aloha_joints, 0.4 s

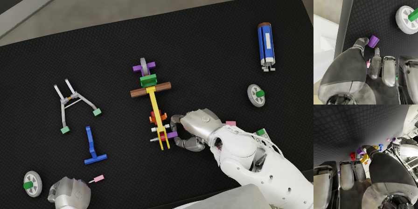R joints 8 -32 53 111 -127 20 -25, 366 -26 44, 1 49 -87, -100 8 3, 12, tips -39 -87 192, -38 -106 193, -20 -77 100, 0 -78 94, 18 -84 82. L joints 91 -83 -49 129 -142 21 -31, 267 318 28, 11 49 -86, 93 -35 -7, 37, tips -46 74 195, -44 119 195, -22 77 101, -3 78 96, 16 84 85. Camera 239 62 940, 25 -6 -97, -24 -97 0
[1.589, -1.444, -0.859, 2.244, -2.473, 0.361, -0.546, 0.39, -0.046, 0.074, 0.195, -0.044, 0.119, 0.195, -0.022, 0.077, 0.101, -0.003, 0.078, 0.096, 0.016, 0.084, 0.085, 0.143, -0.553, 0.932, 1.945, -2.213, 0.341, -0.443, 0.13, -0.039, -0.087, 0.192, -0.038, -0.106, 0.193, -0.020, -0.077, 0.100, 0.000, -0.078, 0.094, 0.018, -0.084, 0.082]

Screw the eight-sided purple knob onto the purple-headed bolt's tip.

[1.567, -1.418, -0.869, 2.192, -2.473, 0.313, -0.556, 0.40, -0.045, 0.074, 0.195, -0.044, 0.118, 0.195, -0.022, 0.077, 0.101, -0.003, 0.078, 0.096, 0.016, 0.084, 0.085, 0.143, -0.553, 0.932, 1.945, -2.213, 0.341, -0.443, 0.00, -0.039, -0.086, 0.193, -0.038, -0.106, 0.193, -0.020, -0.077, 0.100, 0.000, -0.078, 0.094, 0.018, -0.084, 0.082]
